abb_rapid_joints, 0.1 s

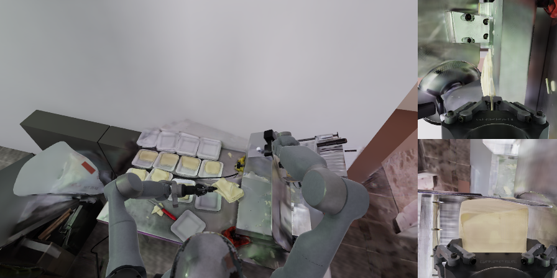R joints -102 -78 36 88 -16 40 -27, 587 -401 332, 30 -43 -85, 6 90 -44, 95. L joints 161 65 -55 -68 16 -24 -72, 525 -22 157, 13 -99 0, 0 0 -100, 4. Camera -71 0 1248, 66 4 -75, 8 -100 2
T_ROB_R: MoveAbsJ [-102.0,-78.5,35.7,88.1,-16.5,40.4,-26.6], vmax, fine, tool0;
T_ROB_R: g_MoveTo 94.5;
T_ROB_L: MoveAbsJ [161.1,64.7,-54.6,-68.3,16.0,-23.9,-71.7], vmax, fine, tool0;
T_ROB_L: g_MoveTo 4.2;

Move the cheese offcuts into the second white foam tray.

T_ROB_R: MoveAbsJ [-102.0,-78.6,35.5,87.6,-16.3,40.5,-27.0], vmax, fine, tool0;
T_ROB_R: g_MoveTo 53.8;
T_ROB_L: MoveAbsJ [158.6,57.3,-52.0,-79.4,14.0,-15.7,-69.4], vmax, fine, tool0;
T_ROB_L: g_MoveTo 0.0;
